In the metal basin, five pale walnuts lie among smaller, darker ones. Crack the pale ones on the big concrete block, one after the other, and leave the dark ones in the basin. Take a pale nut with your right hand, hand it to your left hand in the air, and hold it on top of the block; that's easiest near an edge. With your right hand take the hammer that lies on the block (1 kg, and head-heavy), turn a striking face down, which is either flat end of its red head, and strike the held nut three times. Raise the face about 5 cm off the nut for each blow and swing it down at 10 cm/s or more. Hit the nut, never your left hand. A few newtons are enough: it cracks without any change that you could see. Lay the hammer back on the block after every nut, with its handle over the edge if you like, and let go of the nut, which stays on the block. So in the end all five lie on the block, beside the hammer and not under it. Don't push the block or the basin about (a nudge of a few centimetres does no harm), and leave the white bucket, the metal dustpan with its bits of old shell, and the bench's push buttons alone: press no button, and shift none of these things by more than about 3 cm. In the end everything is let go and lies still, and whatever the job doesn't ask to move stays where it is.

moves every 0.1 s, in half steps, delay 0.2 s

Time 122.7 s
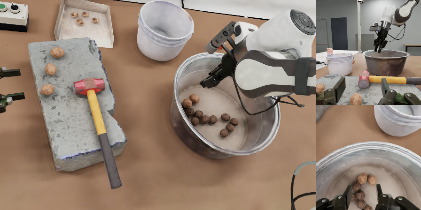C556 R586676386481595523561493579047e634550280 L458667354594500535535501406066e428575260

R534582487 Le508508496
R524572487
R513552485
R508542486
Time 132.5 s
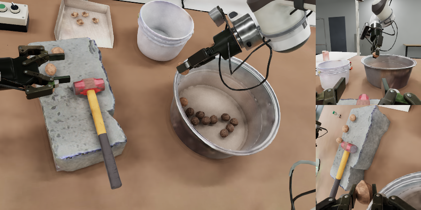C556 R557663381431570479548565559031e623554294 L484658364594502534534501406066e426571256

R409500507467508523490 L514488505
R408502506467508523490 L509490501
R408502506467508523490 L506494499
R408504506467508523490 L504498498
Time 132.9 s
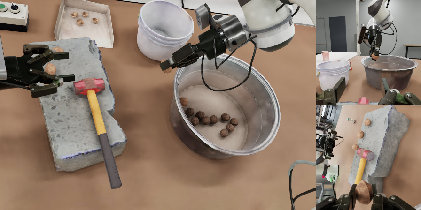C556 R543660377422556471539579547031e618557299 L486657365594501534534500406066e425570256

R408502506467506523490 L504498498
R409502505468506524490 L504498498e481488509
R407502503468506524490 L503496500e481488509
R407504503466506525490 L502494501
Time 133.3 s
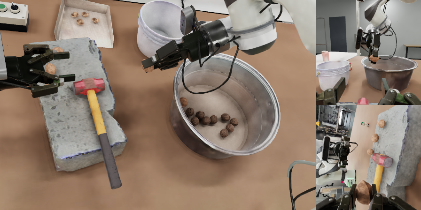C556 R529658374415540466529590534031e613560304 L486657365594501534534500406066e424570256

R407504503466506525490 L499494502
R406506505466506525490
R407506503466506525490 L500504497
R407506503466506525490 L501506496
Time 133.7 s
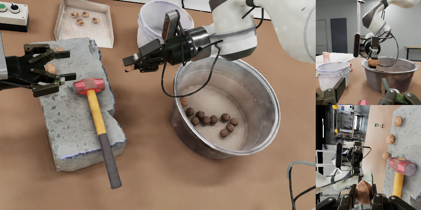C556 R515656371409523464516597520031e609564309 L487656366594500535535500406066e422569258

R407508501471504521490 L501508496
R408510499473504518490 L500506497
R435512506480502511490 L498504499
R439512506487500505490 L498504499
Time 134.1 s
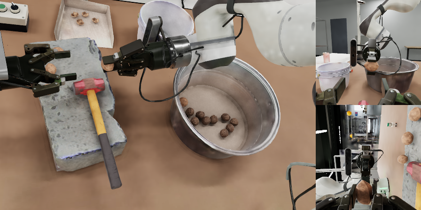C556 R502655367407506464504600507031e604569313 L487656365594500535535500406066e422568258

R445510508489500502490 L498504499
R443510509492502501490 L498504499e493496503
R452514510493502500490 L498504499e493496503
R454522510493502495490 L498504499
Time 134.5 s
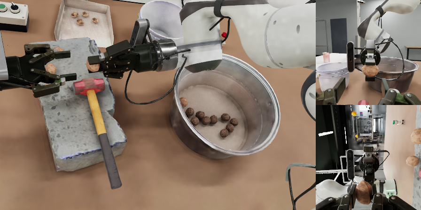C556 R494654365407500464499600503031e601572314 L487656365594500535535500406066e422568258

R457524509493504495490
R458524512493504495490
R460524511493504495490
R462526512493502495490 L500496497
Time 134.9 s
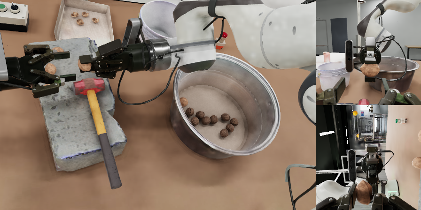C556 R489653363407499463498600502031e600572314 L487657365594500535535500406066e422569258

R464526514493502495490 L500496497
R465526515495504497490 L501496498
R465526515495504497490 L501496498
R471526514495504497490
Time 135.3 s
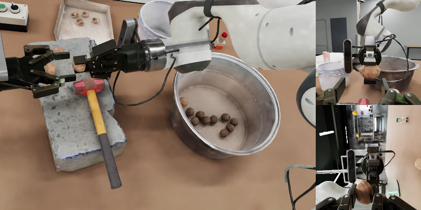C556 R486653362407500463499600502031e599572314 L487657365594500535535500406066e422568258

R477526516495504497490
R480526518495504497490
R482526519495504497490
R482526519495504497490
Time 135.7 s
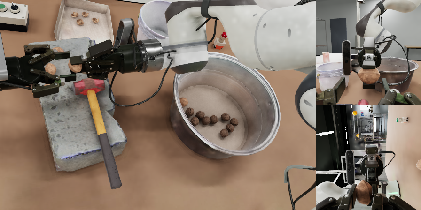C556 R484653361407500463499600502031e598573314 L487656365594500535535500406066e421568258

R482526519495502497490
R484522516495502497490
R488516511
R493508507
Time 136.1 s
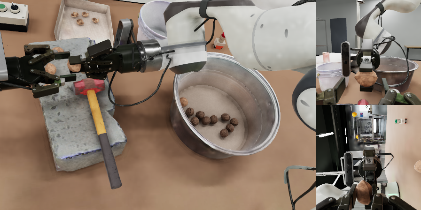C556 R483655363407500464500600501031e597574314 L487656365594500535535500406066e421568258

hold
R502496501
R506494499
R506496499
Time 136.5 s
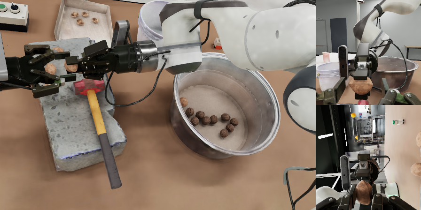C556 R481657364406500465500600500031e596576316 L487656365594500535535500406066e421568258

R507496497
R507496497
R505496496
R505496496
R505496496
R503496495
R503496495
R505498493
R505500493
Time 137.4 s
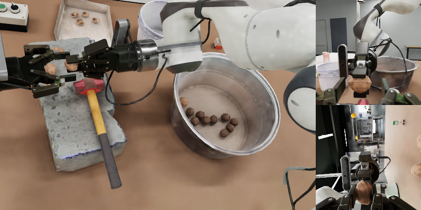C556 R481656364406500465500600500031e596576315 L487656365594500535535500406066e421568258

R503502495
R502502497 L498500506
L496500512
L496500512
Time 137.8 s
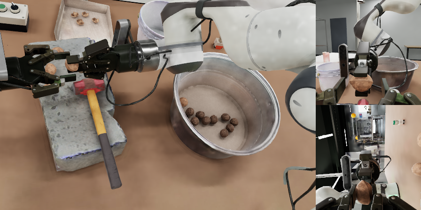C556 R482656364406500465500600500031e596575315 L487656365594500535535500406066e421568258

L499500512
L501500508
L505500506
L507500505
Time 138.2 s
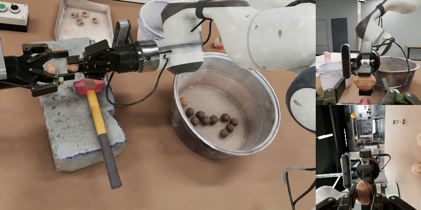C556 R482656364406500465500600500031e596575315 L486656366593500536536500407066e421568259

L507500505
L505498506
L504500505
L504502505
L503504502
L502504501
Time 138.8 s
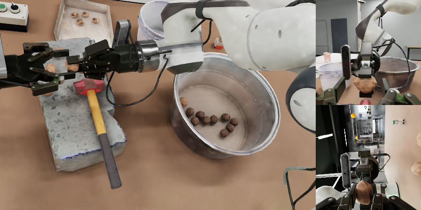C556 R482656364406500465500600500031e596575315 L486656366594500535535501406066e421568259

L502506501
L500506500
L500504500
hold
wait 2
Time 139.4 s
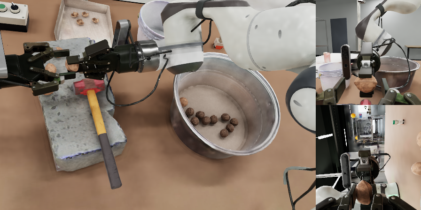C556 R482656364406500465500600500031e596575315 L486656367594500535535501406066e421568259

hold
hold
hold
L501498498
